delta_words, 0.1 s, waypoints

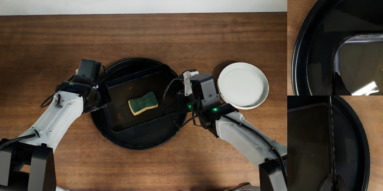R 128 819 329, -29 78 56, 95 18 26, 4. L -139 824 315, 13 95 29, 92 -22 32, 3. Camera 901, 1 93 37, 100 -1 0

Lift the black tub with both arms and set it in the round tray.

R left 5 down 51 away 6 ccw 1 tipleft 1 close 4 L left 5 down 50 away 4 tipaway 1 tipleft 1 close 3
